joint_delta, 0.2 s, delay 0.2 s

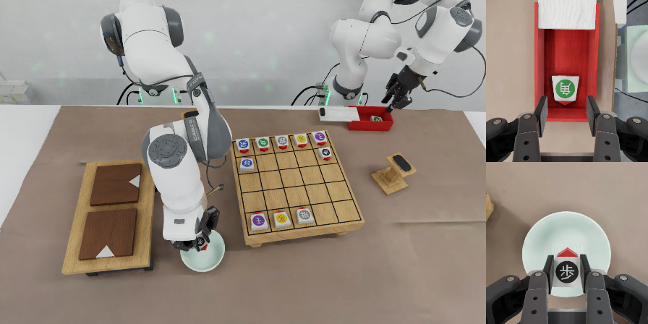R joints 19 44 -3 -63 6 114 -26, 746 -148 99, 11 10 -99, 68 -74 0, 30. L joints -28 -79 51 -168 38 97 75, 227 477 92, 0 -21 -98, -100 0 0, 44. Camera 1052 -54 873, -59 1 -81, 0 100 2

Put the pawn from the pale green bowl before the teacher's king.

R498503500513497478501470 L500500500500500500500501
